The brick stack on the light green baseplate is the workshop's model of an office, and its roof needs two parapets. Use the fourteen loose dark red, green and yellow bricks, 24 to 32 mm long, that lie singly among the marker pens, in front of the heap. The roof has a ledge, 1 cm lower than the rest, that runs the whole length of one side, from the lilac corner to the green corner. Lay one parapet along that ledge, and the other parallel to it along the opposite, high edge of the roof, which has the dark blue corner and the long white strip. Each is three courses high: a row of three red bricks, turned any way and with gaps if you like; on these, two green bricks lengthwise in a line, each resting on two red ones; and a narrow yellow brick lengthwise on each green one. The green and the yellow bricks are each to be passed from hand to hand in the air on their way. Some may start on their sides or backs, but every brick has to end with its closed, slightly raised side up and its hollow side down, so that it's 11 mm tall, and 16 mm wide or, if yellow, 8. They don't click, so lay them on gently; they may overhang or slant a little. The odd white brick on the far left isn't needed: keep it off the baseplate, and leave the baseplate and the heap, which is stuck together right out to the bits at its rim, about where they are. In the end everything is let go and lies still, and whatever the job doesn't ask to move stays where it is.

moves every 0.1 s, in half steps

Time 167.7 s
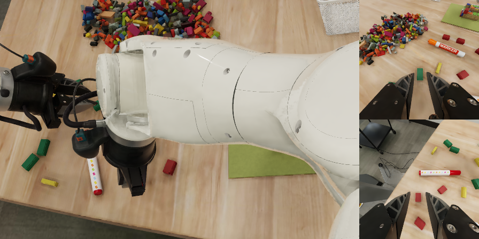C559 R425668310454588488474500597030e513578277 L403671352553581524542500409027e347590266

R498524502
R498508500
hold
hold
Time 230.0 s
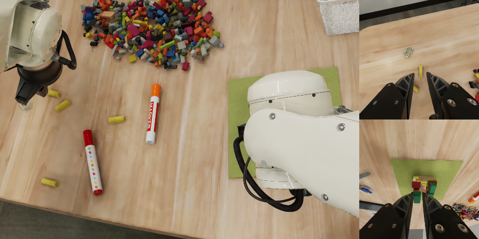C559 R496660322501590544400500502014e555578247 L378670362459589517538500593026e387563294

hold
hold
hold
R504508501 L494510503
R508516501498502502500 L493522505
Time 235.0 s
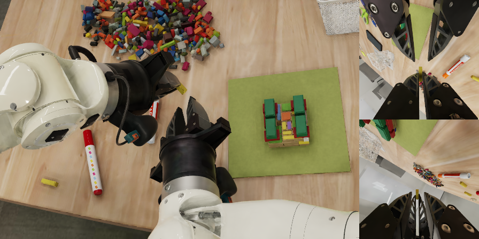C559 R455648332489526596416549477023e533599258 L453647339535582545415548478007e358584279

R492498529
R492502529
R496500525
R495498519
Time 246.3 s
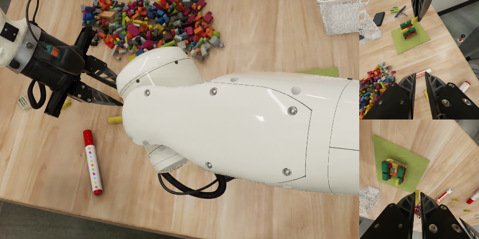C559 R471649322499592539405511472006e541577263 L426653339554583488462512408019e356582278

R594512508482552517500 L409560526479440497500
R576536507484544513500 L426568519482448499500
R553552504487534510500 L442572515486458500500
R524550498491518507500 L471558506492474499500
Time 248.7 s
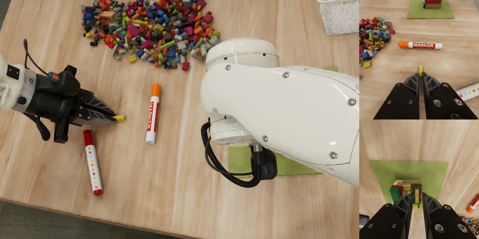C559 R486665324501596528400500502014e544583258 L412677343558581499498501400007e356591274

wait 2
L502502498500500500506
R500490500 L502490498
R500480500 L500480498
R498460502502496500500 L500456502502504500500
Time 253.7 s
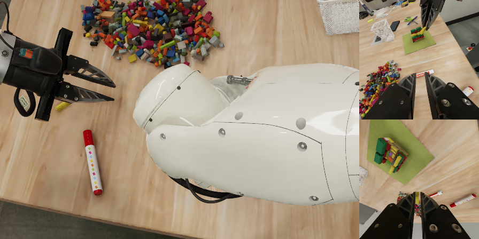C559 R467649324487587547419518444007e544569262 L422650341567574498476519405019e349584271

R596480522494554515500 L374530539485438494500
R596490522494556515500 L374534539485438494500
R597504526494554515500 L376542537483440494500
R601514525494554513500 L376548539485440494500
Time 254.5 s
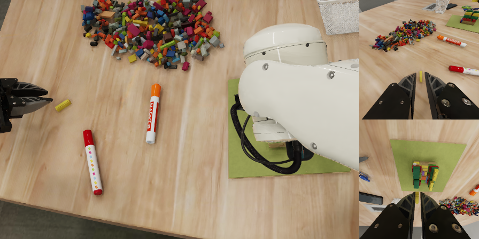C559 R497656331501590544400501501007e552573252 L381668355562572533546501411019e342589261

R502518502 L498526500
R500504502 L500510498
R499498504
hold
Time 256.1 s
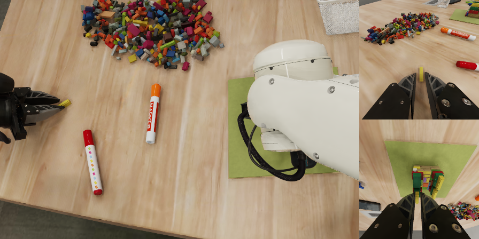C559 R498663331500590543400500501007e551577252 L382677355562571533546501411016e347594263

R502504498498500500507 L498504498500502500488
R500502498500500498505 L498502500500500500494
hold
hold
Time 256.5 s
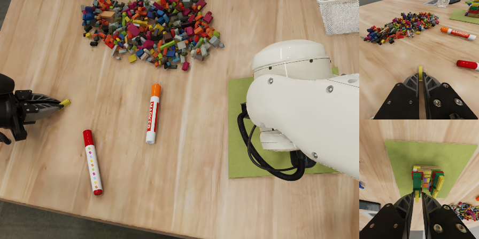C559 R498663331501590543400500501012e551577252 L382677355562571533546501411007e347594263

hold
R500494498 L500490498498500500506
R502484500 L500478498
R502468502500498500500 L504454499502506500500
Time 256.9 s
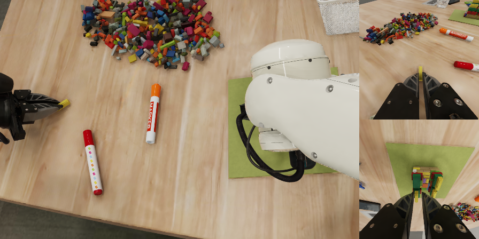C559 R497661331501591542400500501012e551576252 L382675354562572531545500411007e346593263

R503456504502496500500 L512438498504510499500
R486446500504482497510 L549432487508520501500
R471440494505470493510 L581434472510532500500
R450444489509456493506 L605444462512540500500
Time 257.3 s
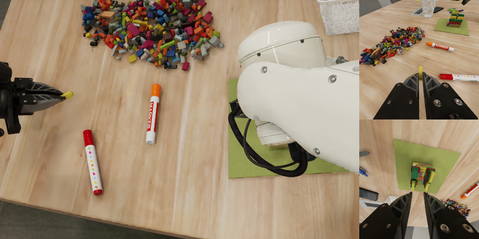C559 R493651329496590544401504484021e553572251 L394662350567570524529505405007e342588261

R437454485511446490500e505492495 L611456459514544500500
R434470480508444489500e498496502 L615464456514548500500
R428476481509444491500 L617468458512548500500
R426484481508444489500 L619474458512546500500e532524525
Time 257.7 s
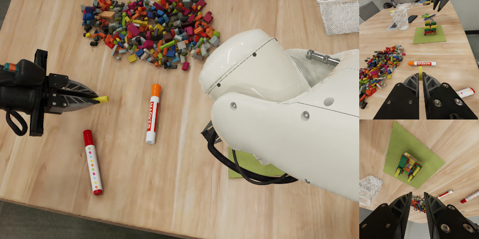C559 R479645325484588546417513446022e552570252 L417656341571570507496514401007e345588265

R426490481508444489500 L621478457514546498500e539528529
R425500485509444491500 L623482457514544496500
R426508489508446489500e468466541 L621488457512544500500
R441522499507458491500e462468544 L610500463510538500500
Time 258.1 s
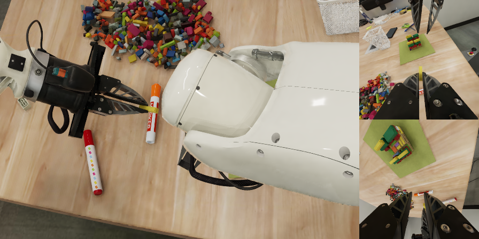C559 R463646322472586542446522419022e547567259 L441654332571570491466522409007e354593271

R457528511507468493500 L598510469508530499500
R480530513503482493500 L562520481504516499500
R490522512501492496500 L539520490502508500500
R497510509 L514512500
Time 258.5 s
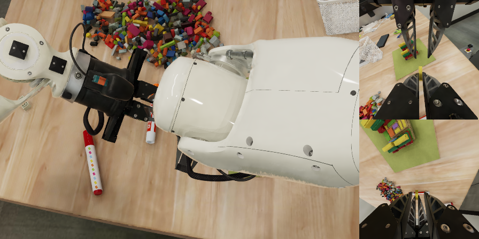C559 R459651324470587540457526413022e542565264 L453657329570570485456525414007e361596275

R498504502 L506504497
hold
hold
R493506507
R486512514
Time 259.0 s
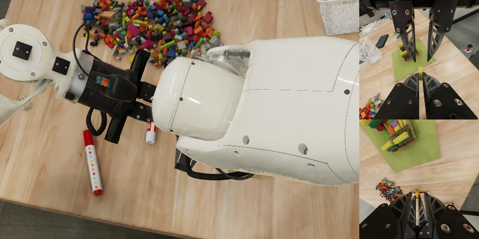C559 R458652325470587540457526413022e541566264 L454657328570570485456525414007e362596276

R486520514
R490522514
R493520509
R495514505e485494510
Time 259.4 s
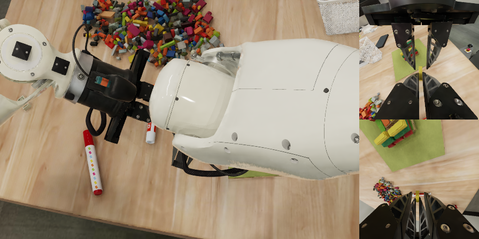C559 R455656327470587540457525413022e538568267 L453657328570570485456525414007e362596276

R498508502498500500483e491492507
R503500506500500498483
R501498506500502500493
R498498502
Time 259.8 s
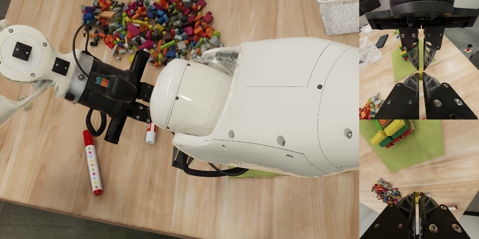C559 R455657327470587539457525413006e537567268 L453657328570570485456525414007e362596276

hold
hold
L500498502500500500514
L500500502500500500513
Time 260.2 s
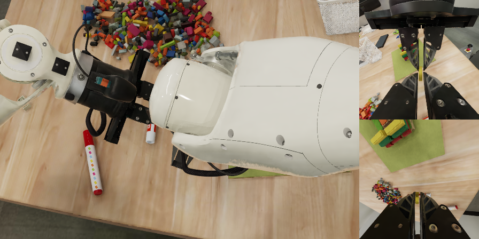C559 R455657327470587540457525413006e537567268 L453657328570570485456525414015e362596276

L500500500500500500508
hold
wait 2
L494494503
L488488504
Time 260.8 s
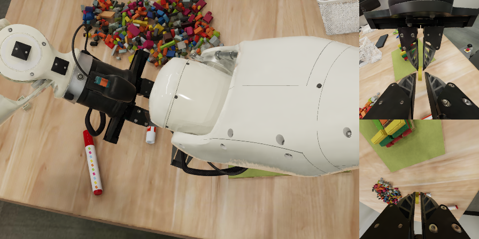C559 R455657327470587540456525413006e538567267 L453657328570570484456525414019e361596275

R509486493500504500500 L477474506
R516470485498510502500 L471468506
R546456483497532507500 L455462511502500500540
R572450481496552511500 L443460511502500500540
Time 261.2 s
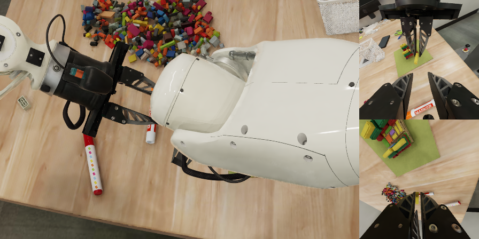C559 R462651325475587543441522422006e543566262 L445651330570570484456525414042e357593274

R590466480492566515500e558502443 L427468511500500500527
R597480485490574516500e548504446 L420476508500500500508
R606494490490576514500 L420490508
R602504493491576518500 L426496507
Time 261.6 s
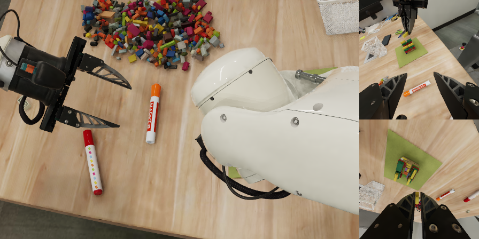C559 R483647323490588547407509464007e553568252 L430646331570570484455525414059e350589271

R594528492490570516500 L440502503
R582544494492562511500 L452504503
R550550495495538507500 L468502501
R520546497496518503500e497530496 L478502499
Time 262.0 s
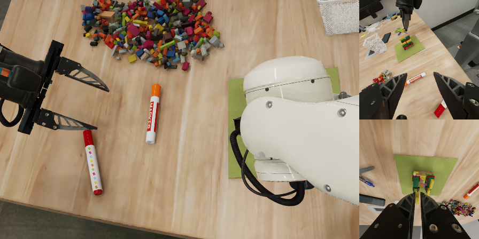C559 R497655322501590545400501500007e556572247 L422647331570570485455525414059e348587268

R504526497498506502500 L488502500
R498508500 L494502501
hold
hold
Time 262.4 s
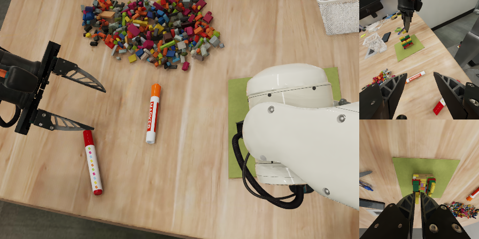C559 R496657322501590544400500502007e555575247 L420647332570570485456525414059e347587268

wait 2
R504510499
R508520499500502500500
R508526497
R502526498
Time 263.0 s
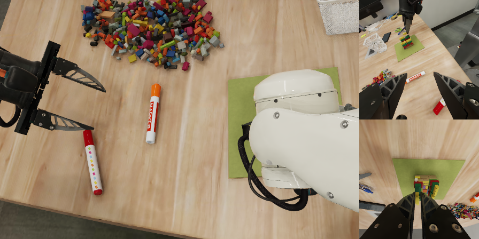C559 R498661322501590545400500503007e555576247 L420647332570570485456525414059e347587268

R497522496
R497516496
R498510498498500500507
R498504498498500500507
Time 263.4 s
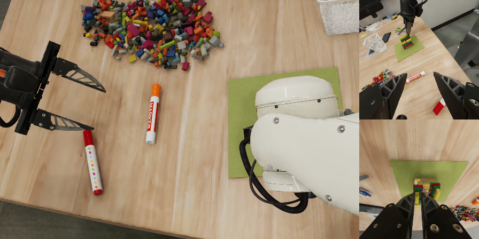C559 R498663322501590544400500503010e554577248 L420647332570570485456525414059e347587268

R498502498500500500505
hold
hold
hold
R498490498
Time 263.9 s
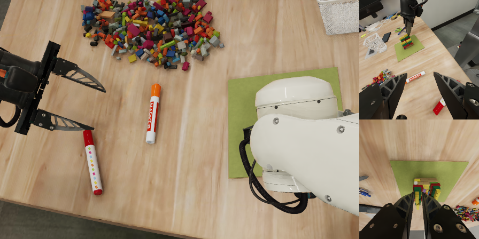C559 R498663322501590544400500503012e555576247 L420647332570570485456525414059e347587268

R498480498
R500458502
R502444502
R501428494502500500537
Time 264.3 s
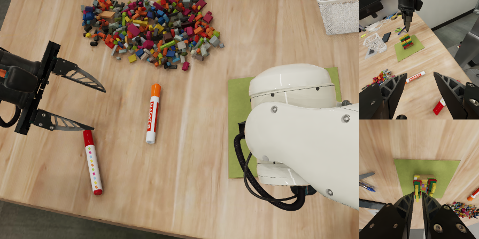C559 R497655320501590543400500503019e556574246 L420647332570570485456525414059e347587268

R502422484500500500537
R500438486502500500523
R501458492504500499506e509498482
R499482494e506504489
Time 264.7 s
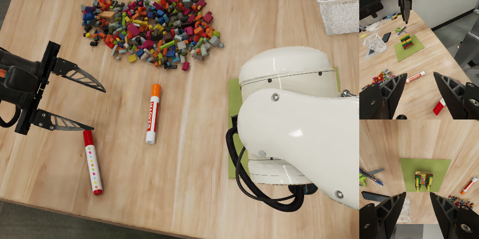C559 R497645318502590544400501503049e558571243 L420647332570570485456525414059e347587268

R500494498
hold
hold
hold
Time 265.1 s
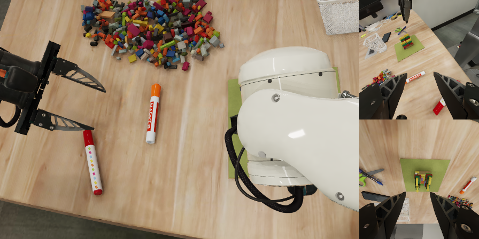C559 R497644317502590544400500503049e558571243 L420647332570570485456525414059e347587268

hold
hold
hold
hold
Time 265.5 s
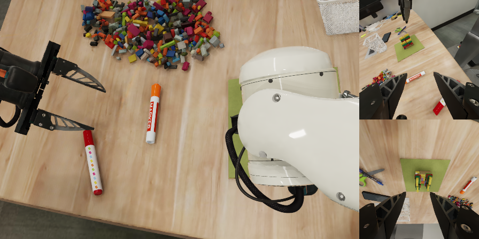C559 R497644317502590544400500503049e558571243 L420647332570570485456525414059e347587268

hold
hold
hold
hold
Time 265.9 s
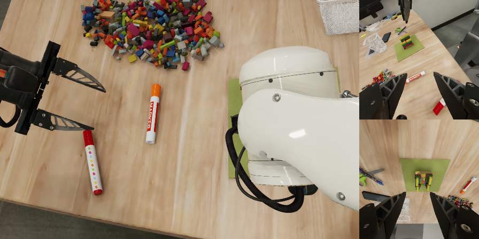C559 R497644317502590544400500503049e558571243 L420647332570570485456525414059e347587268

done
